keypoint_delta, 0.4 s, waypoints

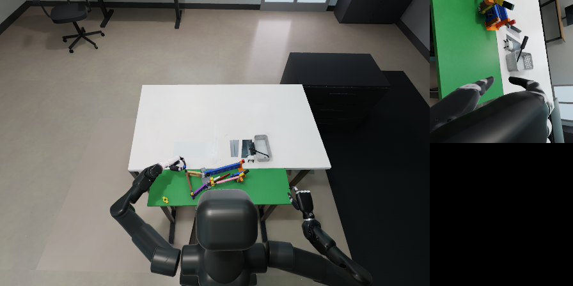R 398 1077 421, -43 52 74, 12 -78 61, 21, tips 2 92 166, 2 133 185, -10 96 122, -27 101 119, -48 106 117. L -169 1136 588, 72 68 -15, 21 0 98, 13, tips -4 107 162, -3 142 170, 7 110 114, 24 113 115, 42 111 114. Camera 1249, 1 83 56, 100 -1 0

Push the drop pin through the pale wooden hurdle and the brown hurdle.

R501500500498503497499496503t500501500i500499500 L501513500495500483500500508t500500500
